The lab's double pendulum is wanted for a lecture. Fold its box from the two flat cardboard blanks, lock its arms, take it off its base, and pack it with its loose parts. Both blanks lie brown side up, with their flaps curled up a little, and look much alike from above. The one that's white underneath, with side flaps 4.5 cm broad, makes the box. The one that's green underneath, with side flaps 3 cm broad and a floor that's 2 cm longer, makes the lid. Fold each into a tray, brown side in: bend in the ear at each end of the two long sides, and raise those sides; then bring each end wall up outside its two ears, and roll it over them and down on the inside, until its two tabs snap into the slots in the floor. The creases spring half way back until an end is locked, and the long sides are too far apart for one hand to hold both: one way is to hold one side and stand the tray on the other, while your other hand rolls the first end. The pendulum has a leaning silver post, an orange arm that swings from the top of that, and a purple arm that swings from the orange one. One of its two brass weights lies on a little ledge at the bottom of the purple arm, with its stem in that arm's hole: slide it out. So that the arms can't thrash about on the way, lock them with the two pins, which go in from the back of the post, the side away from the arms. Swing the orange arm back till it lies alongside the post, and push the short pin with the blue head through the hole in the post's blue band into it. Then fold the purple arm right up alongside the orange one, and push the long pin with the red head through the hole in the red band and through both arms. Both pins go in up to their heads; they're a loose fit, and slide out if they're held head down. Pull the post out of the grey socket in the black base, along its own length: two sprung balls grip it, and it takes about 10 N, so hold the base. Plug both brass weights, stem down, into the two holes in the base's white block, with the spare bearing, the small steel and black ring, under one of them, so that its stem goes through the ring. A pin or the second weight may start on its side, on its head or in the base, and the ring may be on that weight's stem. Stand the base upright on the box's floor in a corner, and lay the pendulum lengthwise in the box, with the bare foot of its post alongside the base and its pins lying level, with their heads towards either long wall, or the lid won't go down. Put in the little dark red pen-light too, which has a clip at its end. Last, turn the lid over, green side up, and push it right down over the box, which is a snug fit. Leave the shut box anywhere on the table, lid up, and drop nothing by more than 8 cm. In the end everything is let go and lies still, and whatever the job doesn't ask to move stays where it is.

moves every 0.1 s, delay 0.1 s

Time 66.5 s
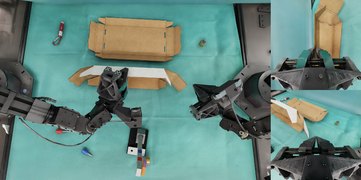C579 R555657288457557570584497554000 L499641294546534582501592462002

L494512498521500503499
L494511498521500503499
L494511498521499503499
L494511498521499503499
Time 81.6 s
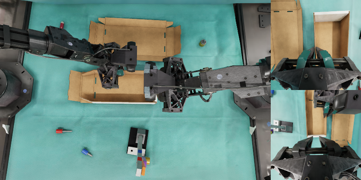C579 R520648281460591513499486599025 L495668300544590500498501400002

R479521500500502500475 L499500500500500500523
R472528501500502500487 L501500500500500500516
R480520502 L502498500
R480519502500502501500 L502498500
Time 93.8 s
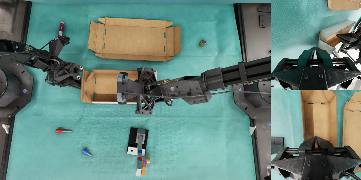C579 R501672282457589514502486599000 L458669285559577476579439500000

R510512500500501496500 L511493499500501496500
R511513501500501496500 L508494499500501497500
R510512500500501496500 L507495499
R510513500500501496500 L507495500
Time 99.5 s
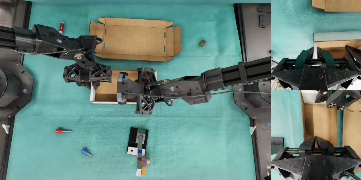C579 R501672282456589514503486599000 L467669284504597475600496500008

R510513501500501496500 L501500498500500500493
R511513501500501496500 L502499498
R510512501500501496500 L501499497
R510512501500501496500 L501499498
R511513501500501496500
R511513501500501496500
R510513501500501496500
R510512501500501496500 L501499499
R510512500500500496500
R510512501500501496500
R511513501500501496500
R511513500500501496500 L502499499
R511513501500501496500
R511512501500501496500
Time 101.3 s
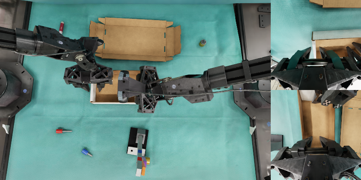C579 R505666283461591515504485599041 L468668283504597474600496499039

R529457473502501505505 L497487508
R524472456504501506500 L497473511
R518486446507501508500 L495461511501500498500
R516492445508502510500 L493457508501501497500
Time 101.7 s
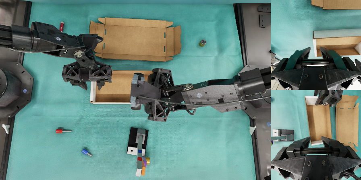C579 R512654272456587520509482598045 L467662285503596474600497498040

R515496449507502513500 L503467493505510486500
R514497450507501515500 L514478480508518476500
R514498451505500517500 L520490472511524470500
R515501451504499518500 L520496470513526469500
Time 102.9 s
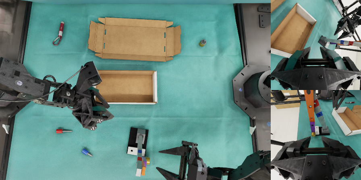C579 R523659222415552513515499599045 L489650259575565485526451417040

R501498498 L521505470526517472500
R501497499 L521507471528516472500
R501497500 L519513473530513473500
R501497500 L518516474531511473500
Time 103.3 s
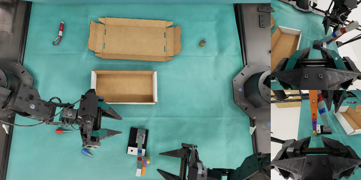C579 R523659222415551513514498599045 L497653248589543487495480402040

R502498500 L517524479524508481500
R502499500 L513531483517505490500
R502499500 L508522491509502496500
L504509497504501498500
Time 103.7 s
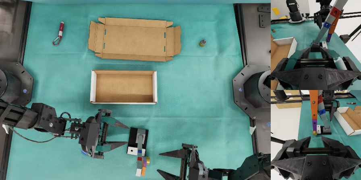C579 R523659221414550513514498599045 L502662242594532488486506401040

hold
hold
hold
L500498500
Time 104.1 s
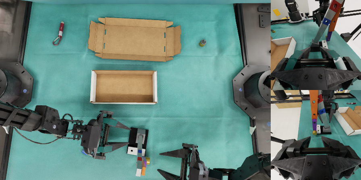C579 R523659222415550513513498599045 L502662242594531488486506401040

hold
hold
hold
hold
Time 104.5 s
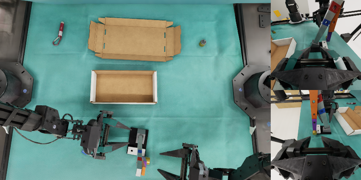C579 R523659222414550513513498599045 L502662242595530488486507401040

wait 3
R491504500499501500500 L508503499500500500522
R484508500497501500500 L515504499500500500522
R481510500497501500500 L517504500500500501513
R481510502 L516503501
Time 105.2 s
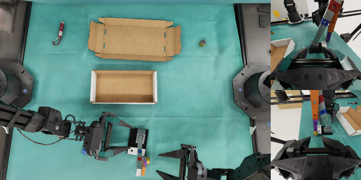C579 R520660221414550511513501599045 L505663240594531487485507401062

R483510501499502500500 L515503502
R486509500 L512503501500500500500
R488508501499501500500 L510502501
R489508501 L510501501
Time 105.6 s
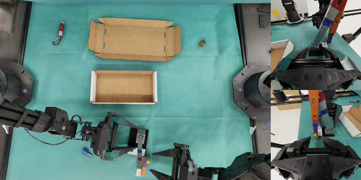C579 R517662221414550511514502599045 L509664240594531487484507402062

R488507502 L510501502
R488508503 L510501502
R490507502 L508501501
R492506502 L506499502
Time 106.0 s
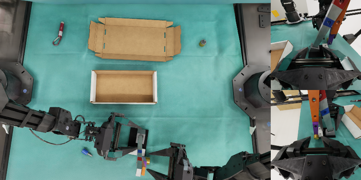C579 R514663222414550511514502599045 L511665240594531487484507402062

R495505501 L505499501
R496503501 L504499502
R496503501 L503499502
R496504501 L503499502
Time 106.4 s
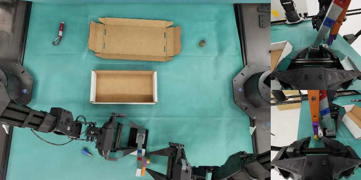C579 R514664221414550511514502599045 L511665240594531487484507402062

R497502501 L503499503
R498501502 L502499502
L502499502
hold
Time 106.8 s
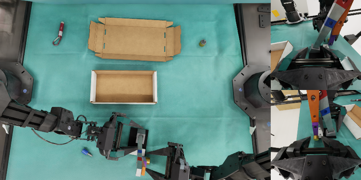C579 R513664222414550512515502599045 L512665240594531488485507401062

hold
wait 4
R500500500499500500460 L499500500500500500460
R500500500499500500460 L500500500500500500460
R500500500499500500468 L500500499500500500460
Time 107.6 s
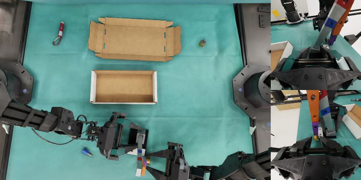C579 R513664222414550511515503599021 L512665240594531488485507401041

R500500500500501500479 L500499499500500500460
R500500500500500500479 L499500500500500500461
R501500500500500500479 L500500500500500500461
hold
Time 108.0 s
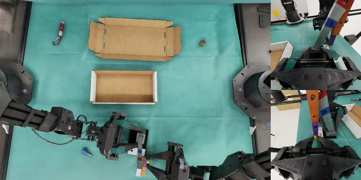C579 R513664222414551512515503599021 L512665240594531488485507401041

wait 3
L500504500
L500508500
R503500499500497500490 L500509500
R505500501500495500490 L499508500
R508500501500492500490 L499508500
R510499501500492499490 L498508501
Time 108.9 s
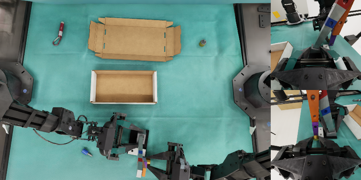C579 R514665221414550507510503599021 L513665240595529487485507401041

R511498500500492499490 L498507500
R512498499500492499490 L498508501
R510498499500494500490 L498508500
R509499500500497500490 L498508501
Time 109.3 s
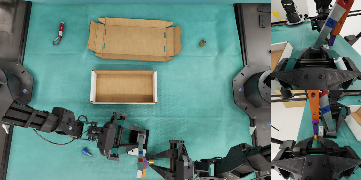C579 R517665221414551500501502600021 L513665240595529488485507401041

R510497498 L497508501
R510496497 L497508501
R511496496499498501490 L497507501
R508496497 L497507501
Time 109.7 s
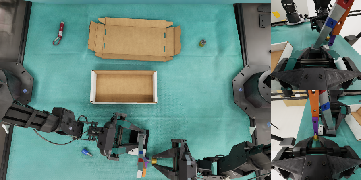C579 R519665221414551499500502600021 L513665240595529488485507401041

R505495497 L497508501
R503495498 L497507501
R503496498 L497507501
R503496498 L497508501
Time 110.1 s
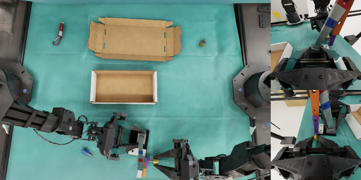C579 R520665221414551498499502600021 L513665240595529488485507401041

R502498498 L498507501
R501498499 L497507501
L497507501
L498507500
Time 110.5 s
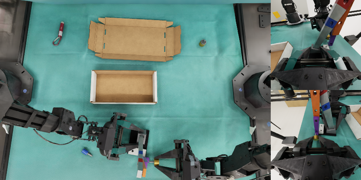C579 R521664220414551497499503600021 L513665240595529488485507401041

L497508501
L497507501
R509504501500506499490 L497503501501500502523
R519507500501511499490 L497498501500500502523
R522509497501512500490 L497498500500500502519
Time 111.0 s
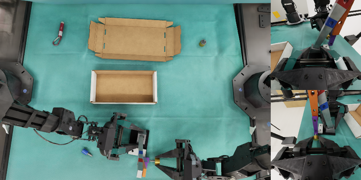C579 R522664221414551501504503600021 L513665240594530487485507401051

R520511495501512500490 L499495501
R511514498501508500490 L485491503
R504514498501504500490 L472486504
R499511500 L464471501499502498500
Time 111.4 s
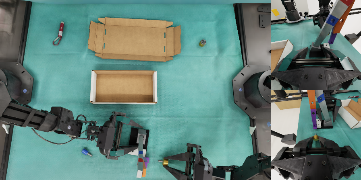C579 R529667221414550512515502599021 L509665242594533488485507401062

R498506499 L462460496497504497500
R499504498 L455466490497507501500
R499504498 L447478485498510506500
R498504499 L441490482499513509500
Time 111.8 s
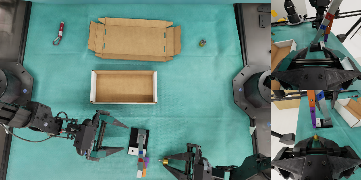C579 R529668221414550513516502599021 L494655239592534481478505403062

R498504498 L438496482500514510500
R499504498 L439499482501515510500
L438502482502516510500
L445514485504514510500
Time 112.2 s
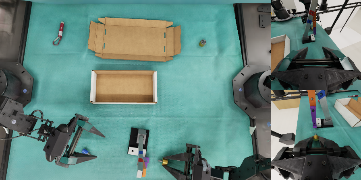C579 R528669221414550513516502599021 L474654231583545465461502408062

L451525487505512511500
L469520493504507508500
L484511498502503504500
L494506503
